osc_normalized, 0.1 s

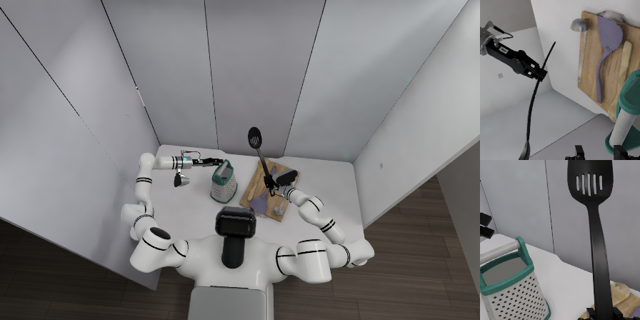R 425 -135 243, 68 43 -60, 52 -86 -3, 21. L 465 106 288, 33 -85 -41, 22 49 -84, 39. Camera -186 -24 1324, 54 2 -84, 7 -100 2

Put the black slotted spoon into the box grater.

[0.000, 0.000, 0.000, 0.000, 0.000, 0.000, 1.00, 0.057, -0.087, 0.099, 0.093, -0.055, -0.009, -0.30]
